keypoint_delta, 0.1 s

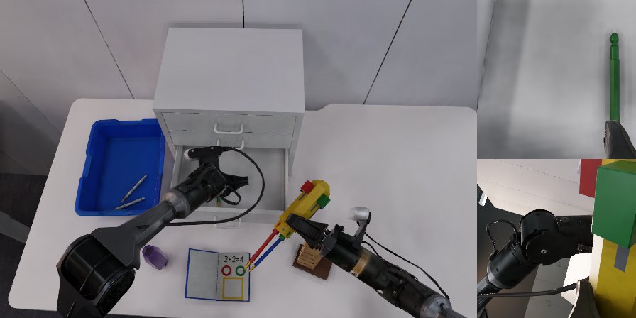R 85 698 221, -83 -6 55, 11 96 27, 44. L -91 844 358, -5 94 34, 99 0 15, 21. Camera 1014, -3 89 46, 100 4 0

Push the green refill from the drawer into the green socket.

R500500500505542512495458488 L499508503505501500496501499
